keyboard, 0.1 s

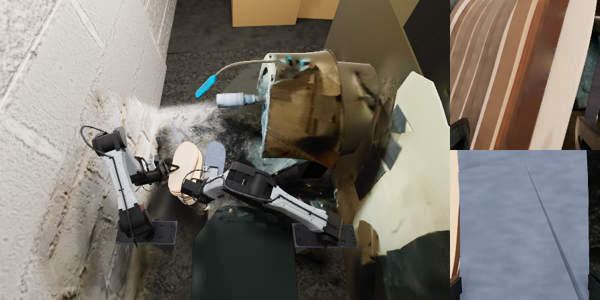R -84 1089 413, 7 82 57, 99 -1 -10, 78. L -277 1128 494, 74 52 42, 46 -85 24, 77. Camera 1274, -2 88 48, 100 2 0

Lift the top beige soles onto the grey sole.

R> x28 L> x1
